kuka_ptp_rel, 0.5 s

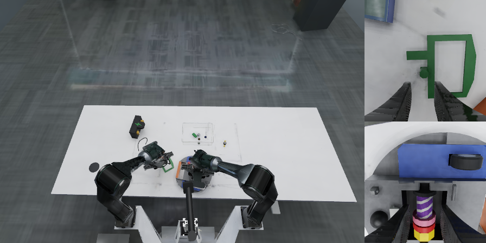R joints 55 100 -61 0 54 -117, 185 -45 70, 0 1 -100, 19 98 1, 32. L joints -33 95 -49 5 43 -69, 245 156 59, 9 4 -100, 50 -87 1, 24. Camera -110 8 1059, 53 2 -85, 1 -100 -2

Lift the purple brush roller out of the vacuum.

R: PTP_REL {A1 0.08, A2 1.95, A3 1.48, A4 -0.01, A5 -3.38, A6 0.10}
R: GRIP(31.5)
L: GRIP(24.1)
